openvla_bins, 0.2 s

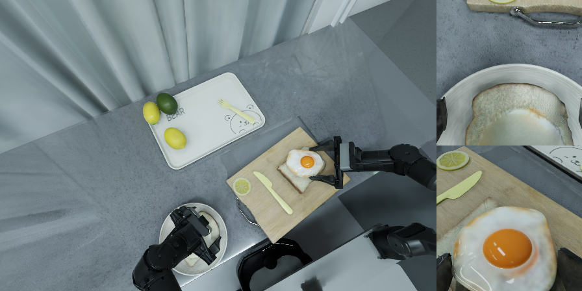R 294 55 727, -82 9 57, 13 -93 35, 85. L -38 220 655, 41 -7 91, 67 70 -25, 99. Camera 763, 0 -35 -94

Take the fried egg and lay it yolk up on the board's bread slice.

128 130 133 128 128 128 209 131 130 138 127 127 125 255
